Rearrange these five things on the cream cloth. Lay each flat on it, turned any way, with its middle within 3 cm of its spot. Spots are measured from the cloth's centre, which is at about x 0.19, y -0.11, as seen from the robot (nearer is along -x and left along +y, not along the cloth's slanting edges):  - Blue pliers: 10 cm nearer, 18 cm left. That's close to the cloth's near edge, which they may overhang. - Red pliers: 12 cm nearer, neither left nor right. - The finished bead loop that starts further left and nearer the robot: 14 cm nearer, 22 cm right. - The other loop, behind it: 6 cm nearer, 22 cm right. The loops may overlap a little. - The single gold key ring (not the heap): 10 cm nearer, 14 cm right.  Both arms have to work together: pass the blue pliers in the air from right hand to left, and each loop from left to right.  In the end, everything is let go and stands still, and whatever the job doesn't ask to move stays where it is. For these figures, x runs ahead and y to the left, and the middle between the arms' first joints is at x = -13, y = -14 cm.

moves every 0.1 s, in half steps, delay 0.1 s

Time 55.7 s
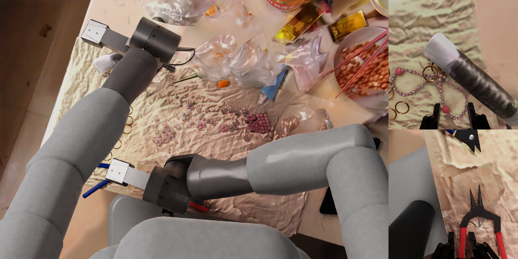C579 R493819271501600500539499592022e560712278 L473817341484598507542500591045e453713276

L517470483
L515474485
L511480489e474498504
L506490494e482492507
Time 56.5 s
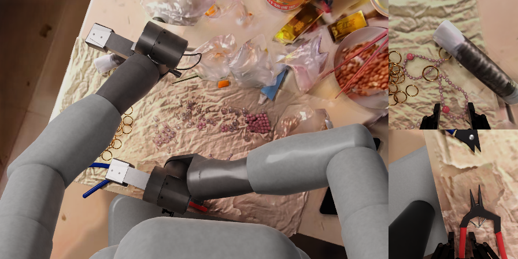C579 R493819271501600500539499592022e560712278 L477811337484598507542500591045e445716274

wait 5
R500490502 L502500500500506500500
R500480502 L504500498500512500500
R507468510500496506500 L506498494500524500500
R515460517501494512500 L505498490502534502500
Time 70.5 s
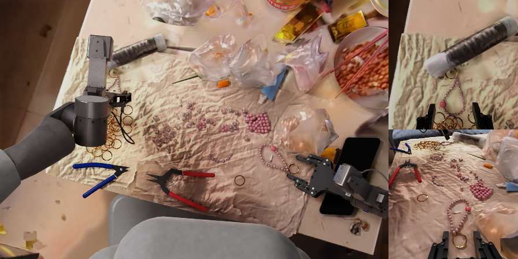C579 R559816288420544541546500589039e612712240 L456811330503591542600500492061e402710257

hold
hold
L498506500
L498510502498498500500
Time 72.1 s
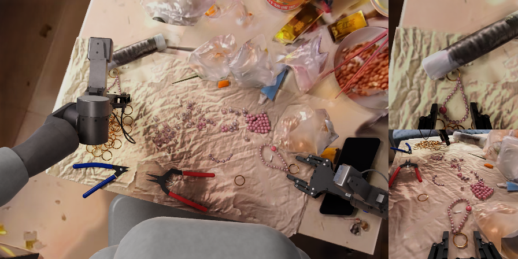C579 R559816287420544541546500589039e612712239 L455818330503592540600500494053e405712258

L500500500500500500494
L500500500500500500494
L500500500500500500494
L500500500500500500495
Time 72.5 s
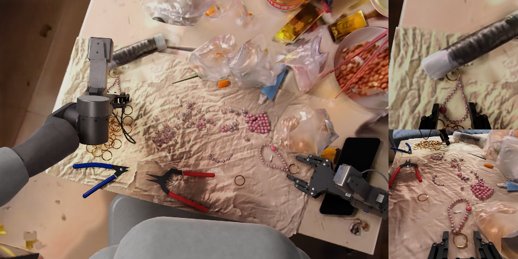C579 R559816287420544541546500589039e612712239 L455818330503592540600500494049e405713258

L500500500500500500507
L502498498500504500500
L506494496500510500500
L509480491500520500500
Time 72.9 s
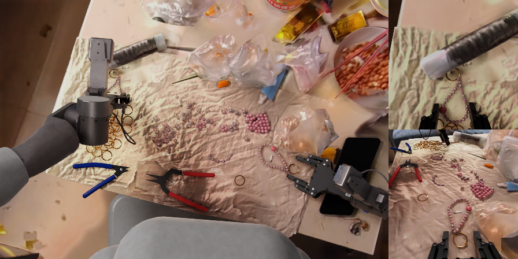C579 R559816287420544541546500589039e612712239 L456817329504592540600499492049e405712258

L509466489500526500500
L507462491502522500500
L508462493502518500500
L504476496500510500500
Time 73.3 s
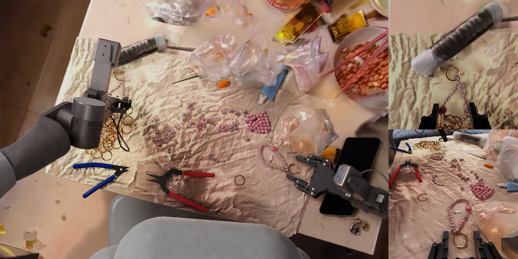C579 R559816287420544541546500589039e612712239 L458811326511592538597499475049e400708258

L500490502
L498498502
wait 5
R504490498 L506498500502506500500
R508480495 L514496495502512500500
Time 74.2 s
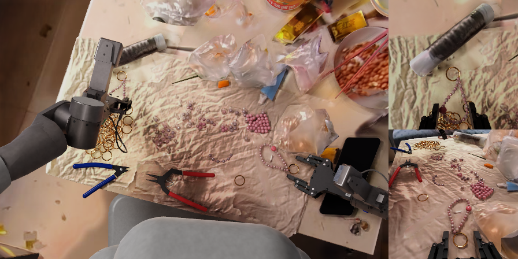C579 R559816287420544541546500589039e614710239 L459810327512591539596499472049e399706258

R506468500500498500500 L527496486502522498500
R500460502500494498500 L537494481502530496500
R479464518502488498500 L543494479502536496500
R460472527500484498500e511484509 L543494479504538496500
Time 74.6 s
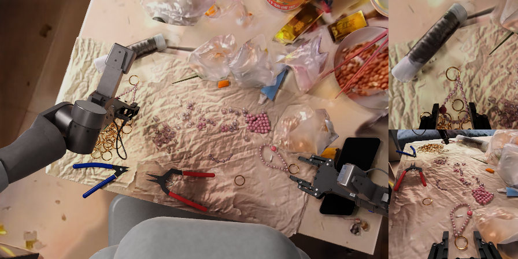C579 R559810287419545538542500591039e618706239 L465809324520591537590498456049e398705258

R444476534500480498500e501494514 L542494477504536496500
R443476540502480496500 L542494477504536496500
R439478541502480496500 L547492478504536496500
R433476541502480498500 L545494479504536496500
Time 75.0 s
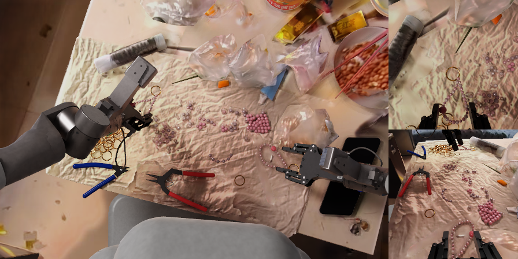C579 R548806293416549524527500596039e618704244 L475807318534589531572497430049e397702261

R435478539502480498500 L547492478504538494500
R435480539500478498500 L547492480504538494500
R435480537500478498500 L545494483504536496500e511500513
R435480541502480496500 L547494480504536496500e513502513
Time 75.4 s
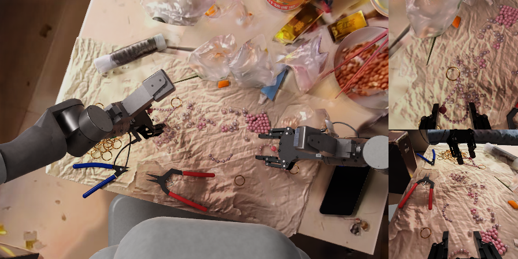C579 R537803298415551511514501599039e615705250 L483806314544587524552497415049e398700264

R439482537500480496500 L547494478502534494500
R444480534500482498500 L541494483502532496500
R460486527502488498500 L529494490504524498500
R467490520502490498500 L525496492504518498500
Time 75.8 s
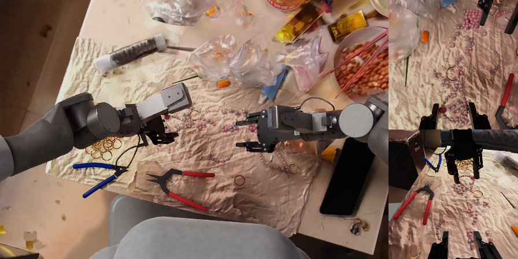C579 R526800304416554500500501600039e610706258 L491805310551585514531497405049e401700267

R471492514500490498500 L521498490502516498500
R471492516500492500500 L519496493502514498500
R477494514500492500500 L516498495502512498500
R483496511 L516498495500510498500
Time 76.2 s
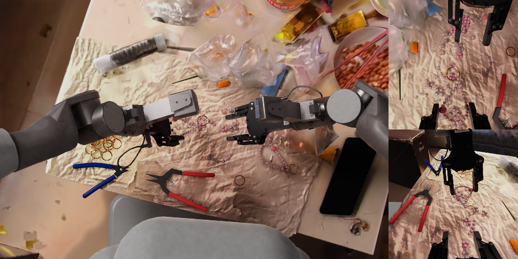C579 R521799307417555494494501600039e606707262 L495804309553584509520498402049e403699270

R487494511500496500500e490508503 L512498495500508498500
R486496507 L510498497502508498500
R483496509500498500500 L510500495500508500500
R482496505500496500500 L514498495500508500500
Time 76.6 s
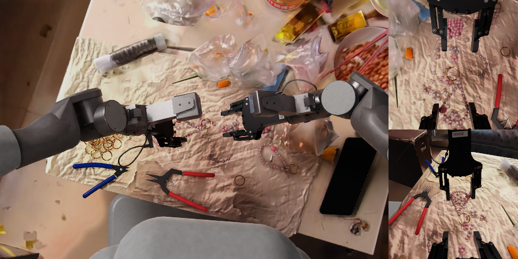C579 R519798308417555492491502600039e604708263 L497804308555584506514498401049e404699271

R486496507 L512498497502506498500
R492498505 L506500498
R496498502
R496498502
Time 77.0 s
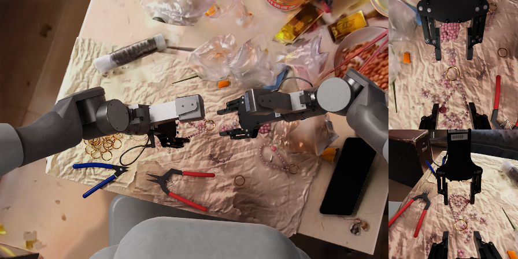C579 R517798309417555491490502599039e603708264 L498804307555583505511499401049e404699272

R496498502
R496498502
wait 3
R496504498500498500500
R492506499
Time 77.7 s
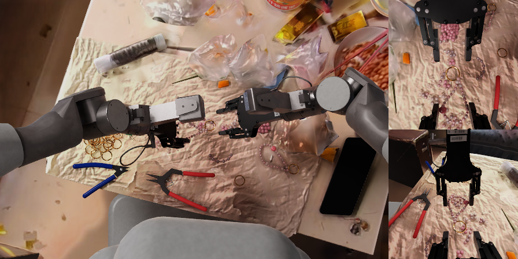C579 R517798309417555490489502599039e602708264 L498804307555583505511499401049e404699272

R484510499502498500500
R482512499
R486510497
R490510497
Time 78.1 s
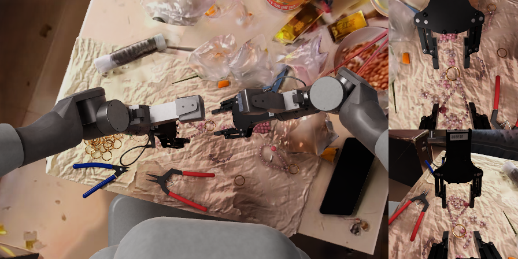C579 R514800309418556490488501599039e600710265 L498804307555583505511499401049e404699272

R490510497
R486510495
R490508495
R492506497
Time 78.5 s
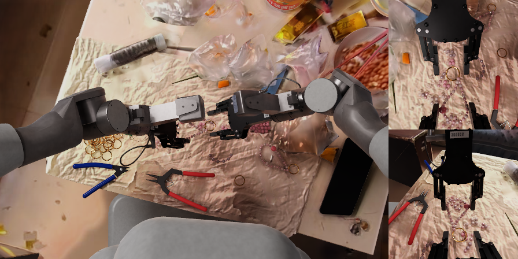C579 R512802309418556490488501599039e598711266 L498804307555583505511499401049e404699272

R492506499
R494504496500498500495
R498502496500498500495
R500502498500500500494
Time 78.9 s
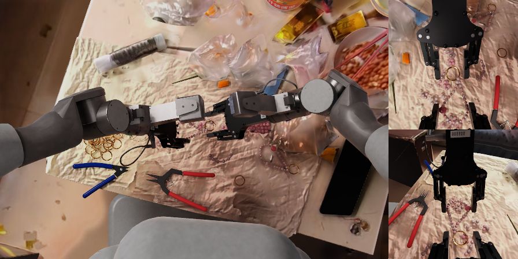C579 R511802309418556489488501599035e597711266 L498804307555583505511499401049e404699272

R500500500500500500494
R500500500500500500494
R500500500500500500494
R500500498500500500494
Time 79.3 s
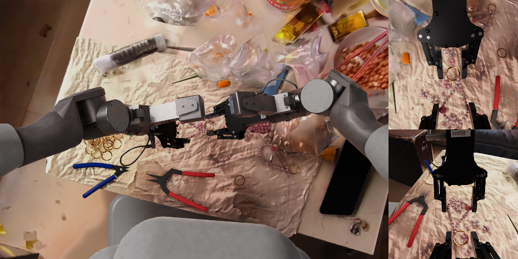C579 R511802309418556489488501599029e597711266 L498804307555583505511499401049e404699272

R500500500500500500494
R500500500500500500494
R500500500500500500495
R500500500500500500495
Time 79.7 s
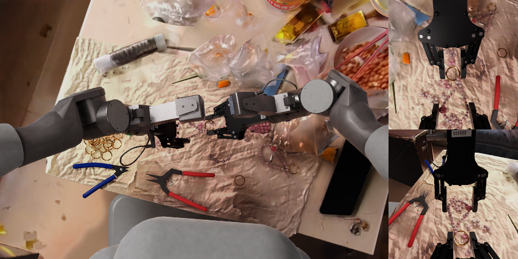C579 R511802309418556489488501599025e597711266 L498804307555583505511499401049e404699272

R500500500500500500507
hold
hold
hold
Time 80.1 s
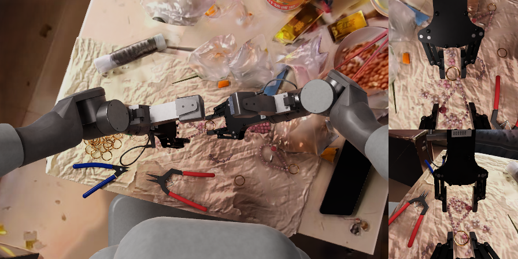C579 R511802309418556489488501599025e597711266 L498804307555583505511499401049e404699272

L500500500500500500516
L500500500500500500516
L500500500500500500511
hold
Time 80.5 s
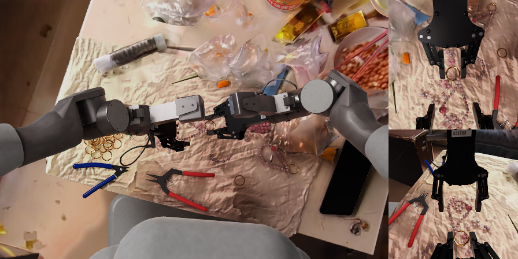C579 R511802309418556489488501599025e597711266 L498804307555583505511499401064e404699272

hold
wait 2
R511502491500504500500 L490494501
R523504482500508502500 L482488499
R545510464500514502500 L462480503
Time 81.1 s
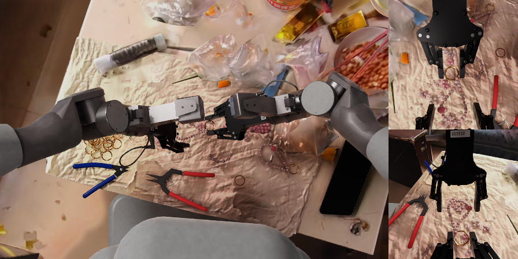C579 R511802308417555491490500599025e598711264 L498803306556583504511498401064e403698271

R555510454500518502500 L450472504
R553512454498516502500 L452476506
R551510454500516502500 L448476508
R553510454500518504500 L438474509
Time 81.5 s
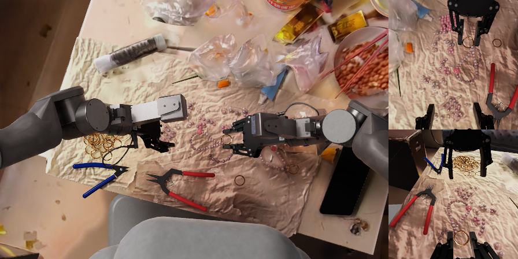C579 R522804300415553503503499600025e609709255 L488798306556583504510498401064e396693267

R556512448498518504500 L433474513
R556512450500518502500 L435474513
R558510449500518502500 L437474511
R556512450498518502500 L437476511
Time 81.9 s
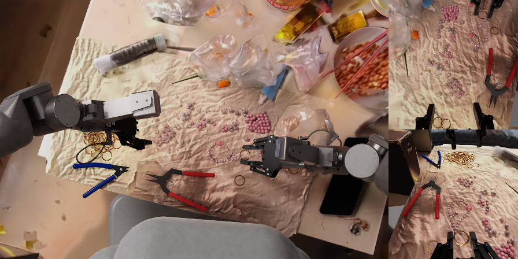C579 R533806291415550515517498599025e615706246 L475793307556583504510498401064e390687263

R556512448498518502500 L453482510e478486472
R556512448500518504500 L467486509e484494479
R558514447500518502500e515494455 L476488506
R558516447498518502500e513496455 L486492505
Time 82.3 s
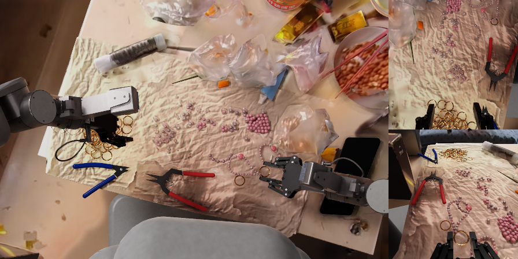C579 R543807282416548527530498595025e619704238 L468791308556583504511498401064e386685259

R558514449498518502500 L494496506
R553514454498516502500 L498496506
R534510467498510500500 L498496506
R526512476500508500500 L498496506
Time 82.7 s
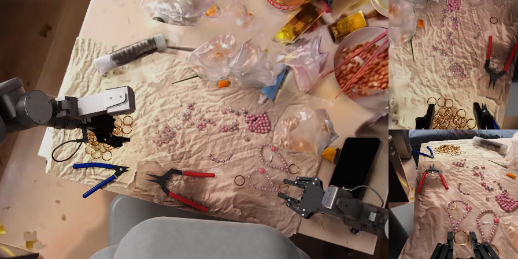C579 R552809274419546535539499592025e620704232 L467791308555583504511498401064e385684258

R527512480500508502500 L498496506
R524516478498508500500 L498498504
R517512483500506500500
R507514489
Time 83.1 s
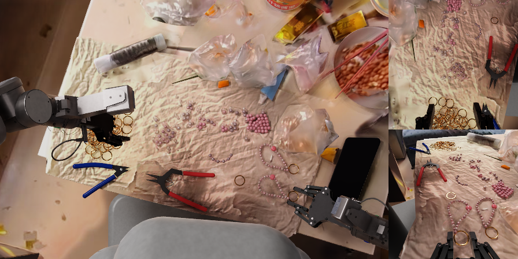C579 R557812270421545540545499589025e620705230 L467790308556583505511498401064e385684258

R504516494
R500514498
R502514498
R500514498e487516487
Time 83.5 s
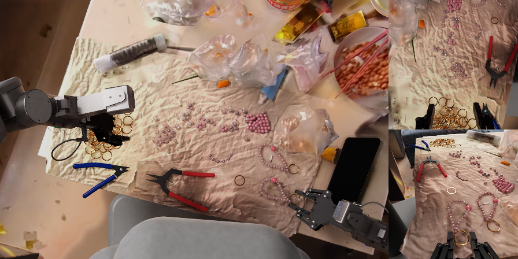C579 R558814270421546540545499589025e618707229 L467790308556583505511498401064e385684258

R500514500e487516487
R500508500500504500514
R500502500500502500513
R498500498500500500508
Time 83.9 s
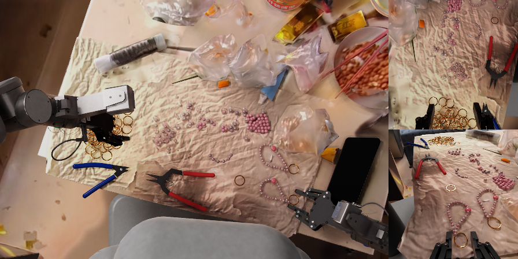C579 R558816270421546541546499589033e616709227 L467790308556583505511498401064e385684258

hold
hold
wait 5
R504492498
R508482495
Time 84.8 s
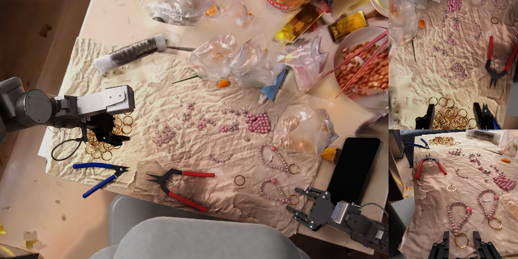C579 R558816269421545541546499589037e617708227 L467790308556583505511498401064e385684258

R522460494
R531442492
R540432493
R540430495
